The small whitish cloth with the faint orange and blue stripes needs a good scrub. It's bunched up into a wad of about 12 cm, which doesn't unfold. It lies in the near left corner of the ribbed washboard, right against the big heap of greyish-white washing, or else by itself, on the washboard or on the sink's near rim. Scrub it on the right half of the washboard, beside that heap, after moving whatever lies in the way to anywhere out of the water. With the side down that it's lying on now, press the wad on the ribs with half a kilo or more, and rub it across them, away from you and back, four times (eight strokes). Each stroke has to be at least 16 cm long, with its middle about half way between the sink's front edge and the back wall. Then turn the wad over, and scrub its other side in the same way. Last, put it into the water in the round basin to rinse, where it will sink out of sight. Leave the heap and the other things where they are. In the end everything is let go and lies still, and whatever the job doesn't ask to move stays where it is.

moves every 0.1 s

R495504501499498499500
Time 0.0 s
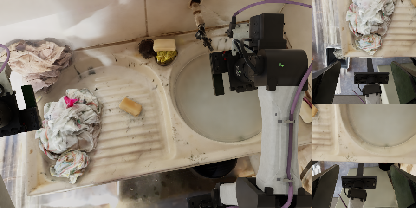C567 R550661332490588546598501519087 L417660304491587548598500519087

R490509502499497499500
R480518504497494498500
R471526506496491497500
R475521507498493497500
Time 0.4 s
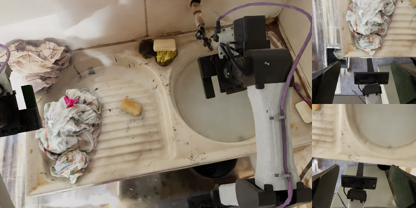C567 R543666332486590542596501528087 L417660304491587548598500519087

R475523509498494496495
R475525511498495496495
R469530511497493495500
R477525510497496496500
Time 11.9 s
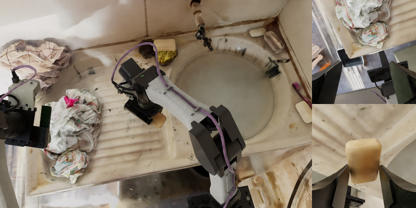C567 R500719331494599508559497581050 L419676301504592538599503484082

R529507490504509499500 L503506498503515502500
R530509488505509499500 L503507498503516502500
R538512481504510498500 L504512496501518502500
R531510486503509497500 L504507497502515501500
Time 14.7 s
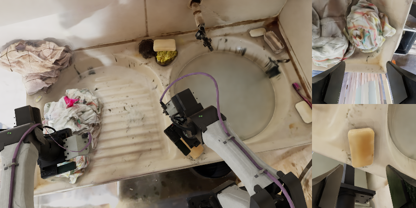C567 R530719310494598520575491566073 L424714293520598508524503403071

R508492498497501495500 L502503493496502500500
R508495498498501495500 L502502493497502500500
R508497498498501495500 L502501494497501499500
R507496498498501496500 L502500495
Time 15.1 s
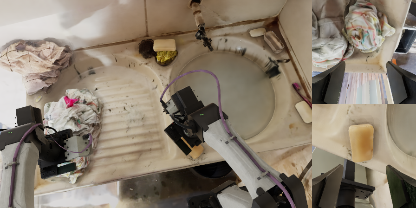C567 R531715309494598519574491566073 L424715292520598506522502403071

R507495500498501496500 L502500495
R506496501499501496500 L502499495
R506499500499501496500 L501499496
R506502500498501496500 L501499497
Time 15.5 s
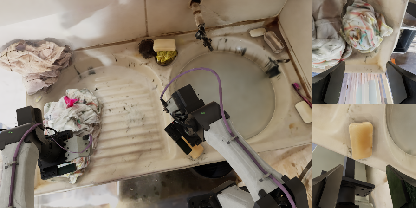C567 R531713309494598519574491566073 L424715291521598505522500402071

R506503500498501496500
R505504501499501496500
R505504501499501496500
R505504501499501496500
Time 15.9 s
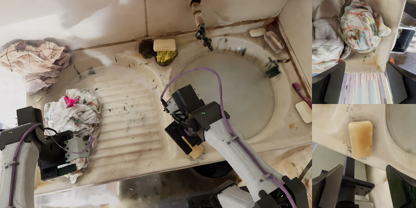C567 R531713309495598519574491566073 L425715291521598504522499402071

R505504501499501496500
R504504501499501497500
R503504500
R501504500
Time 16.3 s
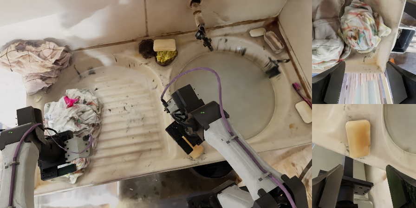C567 R532713309497598519575489566073 L425715291521598504522499402071

R501503500
R500502500
hold
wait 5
R502498501500504501500 L504510503500499500492
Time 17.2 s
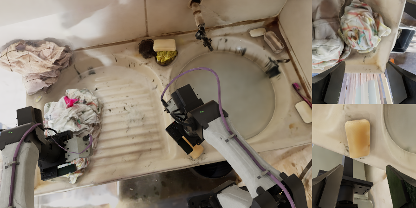C567 R532714309498598518575489566073 L425715291521598504522499402070

R505496503500508501500 L508521504501499500492
R509491506501516502500 L511535505501498500492
R511487508501522503500 L512546505501496500500
R508488506501518503500 L508535508502496501500
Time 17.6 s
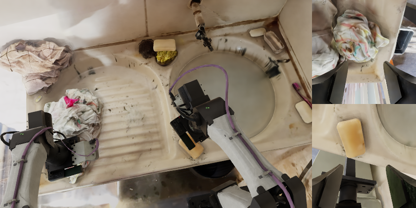C567 R536712312499598520584490554073 L428724289522598500521496402061

R508487505501519503500 L503529510504496501500
R510487504501521503500 L500526511505497502500
R513484507501525503500 L499530507504497501500
R514483509502528504500 L500532505502497501500
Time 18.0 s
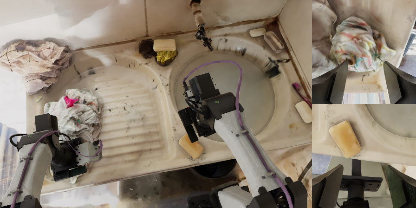C567 R540708314501598521593492535073 L428731291521598502522497403061

R513483508502528504500 L500523505503498501500
R513484507501528503500 L500517504502498501500
R513483507501528503500 L501515501501498500492
R513484507501528503500 L501515500501498500492
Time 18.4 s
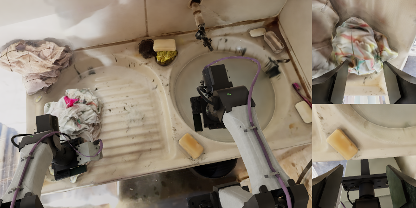C567 R544704317503597523599494511073 L428732292521598504523499403060

R509488504501521503500 L502515499500498500484
R508490503500518502500 L502515497500499500484
R507491503500517502500 L503515496499499500484
R507490504501517502500 L503515495499499500484
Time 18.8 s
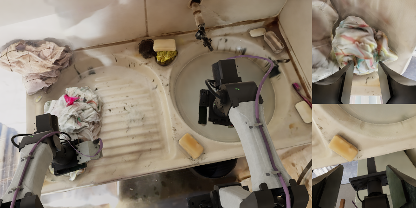C567 R547701319505597523600497491073 L428732293520598506523501403041

R506491503501514502500 L503514495499498500484
R505491502501512502500 L502514496499499500484
R505491503501512502500 L502514497499499500484
R505491504501512501500 L502514496499499500492
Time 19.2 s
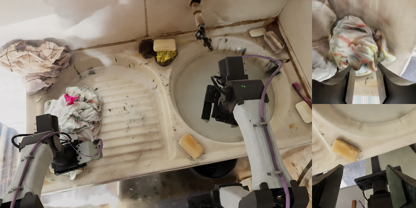C567 R550699320507597523597499477073 L428732293520598505523501403033

R504492504501512501500 L502514496499499500492
R503494502500509501500 L502513496499499500492
R501496501500506501500 L502513497
R500497500500504500500 L502513497
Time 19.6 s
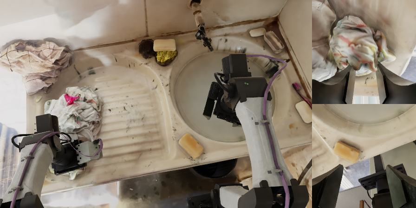C567 R551698321508597522595499469073 L428732293520598505523501403033

R500497500 L502513497
R500497500 L502513497
R500497500 L502513497
R499497500 L502513497
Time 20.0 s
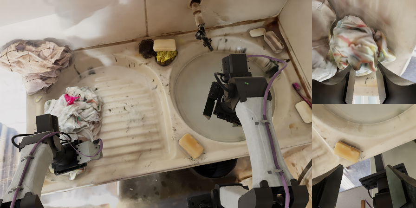C567 R551697321508597522595499468073 L428732293520598505523501403033

R499498500 L502513497
L502513497
L502513497
L502514496
